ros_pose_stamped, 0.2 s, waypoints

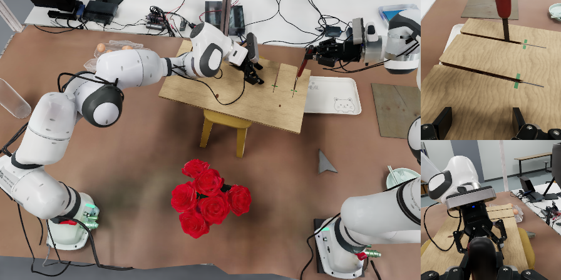R 572 -323 403, 12 94 -31, 98 -17 -14, 32. L 575 -172 257, 7 -74 -67, -100 -9 0, 71. Camera -206 -18 1196, 44 3 -90, 9 -100 2
right_pose: {position: {x: 0.5725, y: -0.3230, z: 0.4034}, orientation: {x: -0.644, y: -0.490, z: -0.412, w: 0.419}}
right_gripper: {position: 0.0316}
left_pose: {position: {x: 0.5747, y: -0.1723, z: 0.2567}, orientation: {x: 0.673, y: -0.618, z: 0.300, w: 0.274}}
left_gripper: {position: 0.0709}

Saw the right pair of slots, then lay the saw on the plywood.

right_pose: {position: {x: 0.5683, y: -0.3220, z: 0.4051}, orientation: {x: -0.643, y: -0.490, z: -0.414, w: 0.418}}
right_gripper: {position: 0.0000}
left_pose: {position: {x: 0.5772, y: -0.1700, z: 0.2428}, orientation: {x: 0.675, y: -0.620, z: 0.294, w: 0.271}}
left_gripper: {position: 0.0703}
